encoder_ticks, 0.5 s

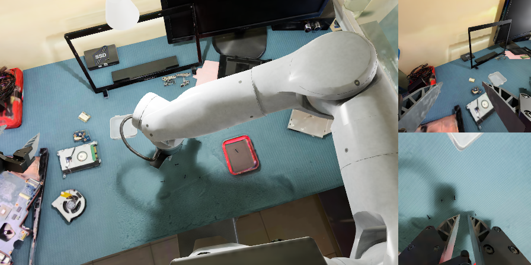R joints -7 -84 -27 -90 140 46 -49, 305 73 33, 0 0 -100, 79 -61 0, 15. L joints 138 -43 -134 -112 -39 27 -37, 360 401 177, 76 -30 -57, -38 -92 -3, 78. Camera 110 29 824, 29 -4 -96, -15 -99 0
1969,1088,1743,1024,3641,2573,1493,15,3622,1561,527,773,1607,2354,1631,78

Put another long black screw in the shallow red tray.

1985,1019,1721,1086,3649,2581,1537,15,3622,1561,527,773,1607,2354,1631,78
